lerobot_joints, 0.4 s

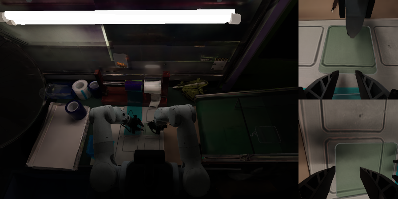R joints -154 98 105 -90 17 -21 7, 403 -27 39, 1 15 -99, 4 99 15, 41. L joints 165 80 -95 -82 -93 -33 -27, 411 80 32, -3 -63 -78, -100 5 0, 29. Camera -100 -18 1278, 53 3 -85, 3 -100 -2
{"right_j1.pos": -154.2, "right_j2.pos": 98.4, "right_j3.pos": 104.8, "right_j4.pos": -90.0, "right_j5.pos": 16.9, "right_j6.pos": -20.9, "right_j7.pos": 6.7, "right_grip.pos": 52, "left_j1.pos": 164.9, "left_j2.pos": 79.6, "left_j3.pos": -94.5, "left_j4.pos": -81.6, "left_j5.pos": -93.2, "left_j6.pos": -32.9, "left_j7.pos": -27.5, "left_grip.pos": 37}

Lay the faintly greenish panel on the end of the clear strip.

{"right_j1.pos": -155.1, "right_j2.pos": 97.8, "right_j3.pos": 105.5, "right_j4.pos": -89.7, "right_j5.pos": 16.5, "right_j6.pos": -20.3, "right_j7.pos": 6.4, "right_grip.pos": 50, "left_j1.pos": 165.7, "left_j2.pos": 79.9, "left_j3.pos": -95.0, "left_j4.pos": -81.5, "left_j5.pos": -93.3, "left_j6.pos": -33.3, "left_j7.pos": -26.9, "left_grip.pos": 38}
